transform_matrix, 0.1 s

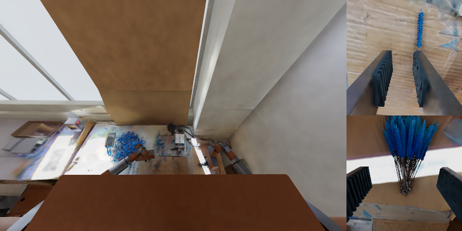R 321 -294 77, 0 0 -100, -100 -10 0, 70. L 346 242 43, -1 0 -100, 16 -99 0, 21. Base. Camera 60 0 985, 66 0 -75, 0 -100 -1
right matrix: 0.097 -0.995 0.000 0.321 -0.995 -0.097 -0.002 -0.294 0.002 0.001 -1.000 0.077; gripper: 0.070
left matrix: 0.988 0.157 -0.007 0.346 0.157 -0.988 -0.003 0.242 -0.007 0.002 -1.000 0.043; gripper: 0.021
base: 0.000 0.000 0.000

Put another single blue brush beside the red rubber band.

right matrix: 0.098 -0.995 -0.002 0.321 -0.995 -0.098 -0.003 -0.294 0.003 0.002 -1.000 0.077
left matrix: 0.987 0.163 0.003 0.355 0.163 -0.987 -0.008 0.216 0.002 0.008 -1.000 0.050; gripper: 0.022
base: 0.000 0.000 -0.003
